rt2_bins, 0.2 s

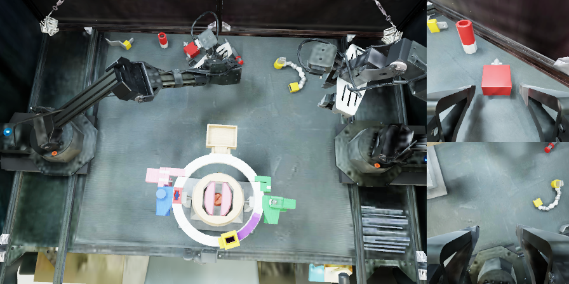R 67 -253 301, 9 31 -95, 96 -28 0, 43. L 334 75 20, 64 58 -50, 67 -74 0, 58. Camera -254 -10 1008, 27 1 -96, 4 -100 0

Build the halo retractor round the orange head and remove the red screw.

0 128 128 128 128 128 128 69 130 130 125 128 128 128 0
